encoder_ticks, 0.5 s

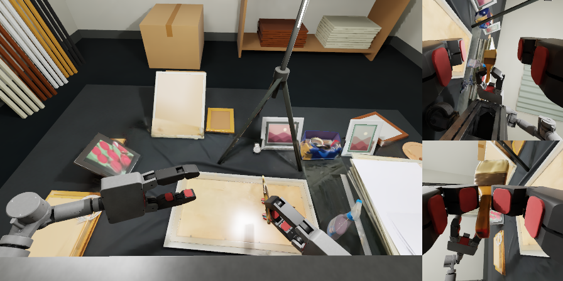R joints 81 -47 25 76 -135 -52 65, 455 -208 263, 80 58 -14, -3 -19 -98, 2. L joints -80 -88 91 -102 -79 69 -15, 509 64 316, 35 -92 -19, 15 -15 98, 106. Torso joints 39. Base. Camera 137 1 964, 67 -1 -74, -1 -100 0
2975,1508,2330,2911,512,1460,2790,2,1132,1048,3081,889,1150,2833,1880,106,39,0,0,2048

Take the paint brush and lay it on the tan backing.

3151,1413,2241,2809,450,1449,2974,1,1127,922,3116,1045,1119,2776,2030,106,39,0,0,2049
